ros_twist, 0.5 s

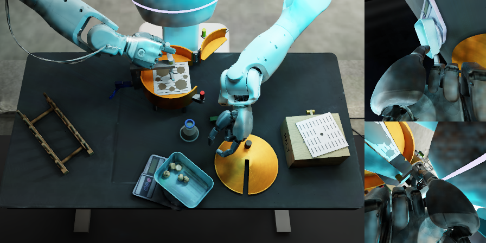R 253 -25 221, -51 50 -70, -74 -67 6, 12, tips -42 -86 196, -41 -106 196, -24 -78 97, -3 -79 92, 16 -86 82. L 556 115 112, 35 -72 -60, 58 67 -46, 23, tips -44 82 193, -43 113 193, -24 80 99, -4 81 93, 15 86 83. Camera 988 7 1223, -43 1 -91, 2 100 0

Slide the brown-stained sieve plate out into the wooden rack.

right_twist: {linear: {x: 0.000, y: -0.001, z: -0.001}, angular: {x: 0.00, y: 0.00, z: 0.00}}
right_gripper: {position: 0.006}
right_thumb: {thumb_x: 0.000, thumb_y: 0.000, thumb_z: 0.000}
right_index: {index_x: 0.000, index_y: 0.000, index_z: 0.000}
right_middle: {middle_x: 0.000, middle_y: 0.000, middle_z: 0.000}
right_ring: {ring_x: 0.000, ring_y: 0.000, ring_z: 0.000}
right_little: {little_x: 0.000, little_y: 0.000, little_z: 0.000}
left_twist: {linear: {x: -0.271, y: 0.023, z: -0.015}, angular: {x: -0.32, y: 0.67, z: 0.01}}
left_gripper: {position: 0.021}
left_thumb: {thumb_x: 0.000, thumb_y: 0.000, thumb_z: 0.000}
left_index: {index_x: 0.000, index_y: 0.000, index_z: 0.000}
left_middle: {middle_x: 0.000, middle_y: 0.000, middle_z: 0.000}
left_ring: {ring_x: 0.000, ring_y: 0.000, ring_z: 0.000}
left_little: {little_x: 0.000, little_y: 0.000, little_z: 0.000}
